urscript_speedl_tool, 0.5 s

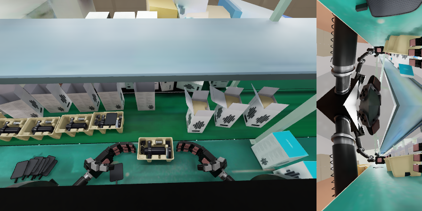R 202 795 208, -59 -75 31, -71 66 26, 117, tips -38 85 166, 67 210 227, 65 235 200, 61 256 169. L -211 794 205, 55 -78 28, -72 -62 -32, 117, tips -32 -93 163, 55 -217 211, 49 -243 185, 48 -262 153. Base. Camera 938, 1 79 61, 100 -1 0

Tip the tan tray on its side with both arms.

speedl(in_tool([-0.004, 0.019, 0.005, 0.01, 0.02, 0.02]), a=5) # right
rq_move(0) # right
set_thumb([0.000, 0.000, 0.000]) # right
set_index([0.000, 0.000, 0.000]) # right
set_middle([0.000, 0.000, 0.000]) # right
set_ring([0.000, 0.000, 0.000]) # right
speedl(in_tool([-0.007, -0.018, 0.000, 0.00, 0.01, 0.00]), a=5) # left
rq_move(10) # left
set_thumb([0.000, 0.000, 0.000]) # left
set_index([0.000, 0.000, 0.000]) # left
set_middle([0.000, 0.000, 0.000]) # left
set_ring([0.000, 0.000, 0.000]) # left
set_base([0.000, 0.000, 0.000])
